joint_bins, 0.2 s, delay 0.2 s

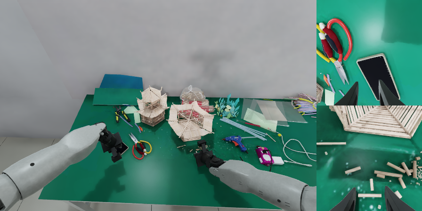R joints -36 -40 84 73 -73 -4 -20, 597 -181 15, 67 21 -71, 29 -96 0, 39. L joints 38 50 -66 -81 -46 -29 50, 581 283 122, 15 -17 -97, -44 87 -22, 27. Torso joints -133. Base. Camera 159 59 909, 69 0 -73, 0 -100 0

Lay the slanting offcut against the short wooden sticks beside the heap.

126 125 129 135 129 128 133 109 128 128 128 128 128 128 128 78 128 128 128 128
